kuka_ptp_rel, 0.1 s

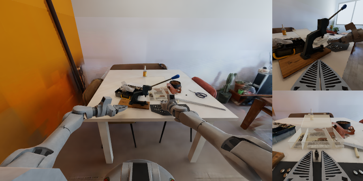R joints -52 -23 -36 -62 41 -12 -13, 576 -211 25, 92 7 -38, 7 -100 -1, 28. L joints 61 22 9 -62 -10 5 -53, 450 107 57, 60 -74 -30, -78 -63 1, 0. Base. Camera -241 24 573, 88 1 -47, 1 -100 1

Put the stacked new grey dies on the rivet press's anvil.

R: PTP_REL {A1 0.10, A2 0.06, A3 0.00, A4 0.15, A5 -0.01, A6 0.07, A7 0.04}
R: GRIP(26.4)
